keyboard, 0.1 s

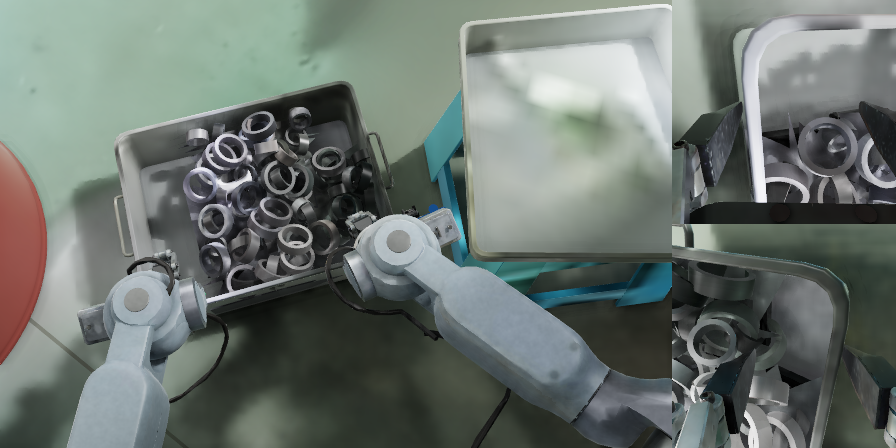R 41 1097 387, -11 92 37, 40 38 -83, 58. L -230 1096 318, -8 93 37, -26 -37 89, 75. Camera 1195, 0 93 36, 100 0 0

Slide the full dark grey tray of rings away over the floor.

R> a1 r1 w2 x6 L> a1 w3 x5
